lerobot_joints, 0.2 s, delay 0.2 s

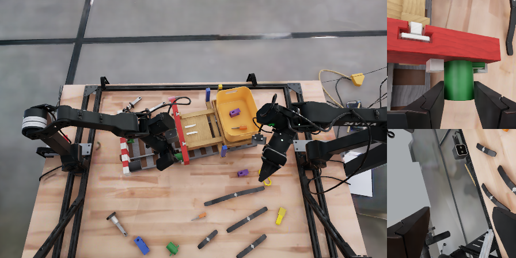R joints -5 61 55 -48 -51 46, -115 -208 255, -74 44 -50, 42 -27 -87, 57. L joints 8 95 56 -21 18 -14, 4 69 95, -24 -55 -80, -90 -19 39, 26. Camera -315 -10 1017, 43 1 -90, -1 -100 -1
{"right_j1.pos": -5.1, "right_j2.pos": 60.6, "right_j3.pos": 55.5, "right_j4.pos": -48.3, "right_j5.pos": -51.2, "right_j6.pos": 45.6, "right_grip.pos": 72, "left_j1.pos": 8.3, "left_j2.pos": 94.5, "left_j3.pos": 55.9, "left_j4.pos": -20.7, "left_j5.pos": 18.4, "left_j6.pos": -13.9, "left_grip.pos": 32}

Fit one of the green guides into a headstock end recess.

{"right_j1.pos": -5.1, "right_j2.pos": 60.6, "right_j3.pos": 55.5, "right_j4.pos": -48.3, "right_j5.pos": -51.2, "right_j6.pos": 45.6, "right_grip.pos": 73, "left_j1.pos": -0.3, "left_j2.pos": 95.4, "left_j3.pos": 60.1, "left_j4.pos": -26.5, "left_j5.pos": -1.1, "left_j6.pos": -12.3, "left_grip.pos": 0}
